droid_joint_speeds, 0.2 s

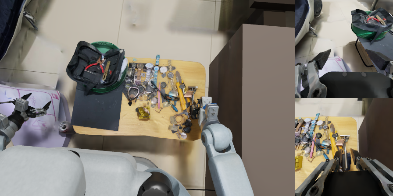R joints -134 30 78 129 75 -40 11, 335 -400 87, 56 7 -83, 11 -99 0, 29. L joints 121 -72 -71 -135 -24 31 33, 292 330 108, 76 -22 -61, -27 -96 1, 101. Camera 136 -178 1120, 19 2 -98, 9 -100 0

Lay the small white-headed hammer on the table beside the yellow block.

[0.00, -0.02, -0.02, -0.02, 0.01, 0.02, 0.01, 0.72, 0.00, 0.00, 0.00, 0.00, 0.00, 0.00, 0.00, 0.00]
